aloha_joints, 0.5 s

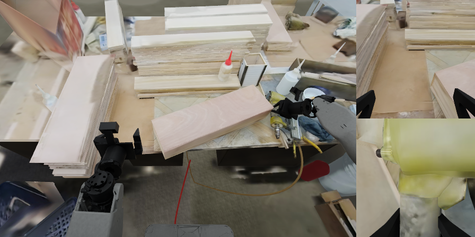R joints -24 -49 34 68 -92 -49 -3, 663 -410 40, 45 42 -79, -14 -84 -53, 34. L joints -30 5 3 -138 9 39 -5, 431 243 237, 93 1 -38, 2 -100 2, 89. Torso joints -345. Base. Camera 157 60 757, 54 1 -84, 1 -100 0
[-0.531, 0.085, 0.044, -2.400, 0.152, 0.685, -0.079, 0.99, -0.422, -0.857, 0.585, 1.185, -1.599, -0.850, -0.046, 0.38, -0.345, 0.000, 0.000, 0.000]

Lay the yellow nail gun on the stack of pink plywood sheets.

[-0.531, 0.085, 0.044, -2.400, 0.152, 0.685, -0.079, 0.99, -0.402, -0.900, 0.603, 1.252, -1.687, -0.833, -0.164, 0.00, -0.345, 0.000, 0.000, 0.003]
